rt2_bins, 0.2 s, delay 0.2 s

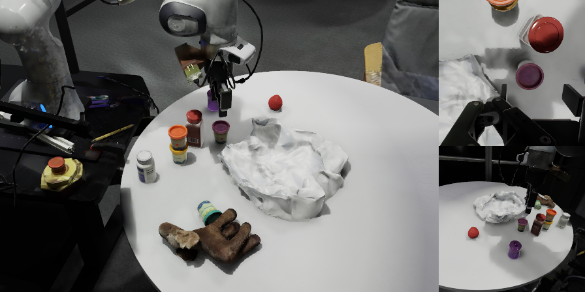R 453 62 128, 0 0 -100, -51 86 0, 73. Camera 701 -905 906, -18 71 -68, 97 25 0

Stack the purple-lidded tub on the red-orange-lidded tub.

0 128 128 123 128 128 128 45
